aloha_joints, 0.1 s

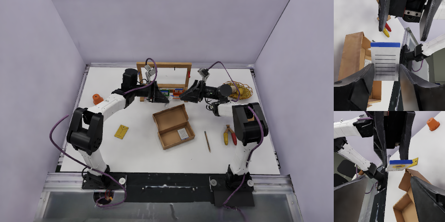R joints 10 113 57 81 -73 72, 359 -66 233, 8 99 12, 65 3 -76, 70. L joints -20 103 69 9 63 -31, 350 16 210, 9 -97 -21, -57 -23 79, 43. Camera -149 10 974, 50 0 -87, 1 -100 1
[-0.357, 1.802, 1.203, 0.151, 1.093, -0.535, 0.47, 0.171, 1.974, 0.999, 1.416, -1.281, 1.255, 0.77]

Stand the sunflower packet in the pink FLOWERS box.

[-0.323, 1.846, 1.226, 0.331, 1.276, -0.586, 0.35, 0.171, 1.974, 0.999, 1.416, -1.281, 1.255, 0.78]
